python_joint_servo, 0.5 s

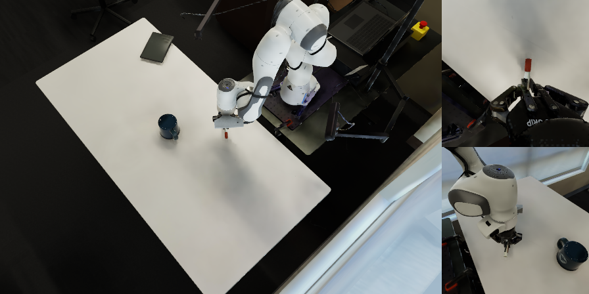R joints 27 17 -33 -152 33 164 91, 400 -91 54, 0 1 -100, 78 -63 0, 18. Camera 1013 548 1587, -30 -33 -89, -74 67 0
arm.servo_j([0.463, 0.301, -0.572, -2.645, 0.572, 2.854, 1.584])
arm.gripper.move(0.018)

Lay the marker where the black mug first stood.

arm.servo_j([0.505, 0.283, -0.615, -2.650, 0.524, 2.837, 1.631])
arm.gripper.move(0.000)
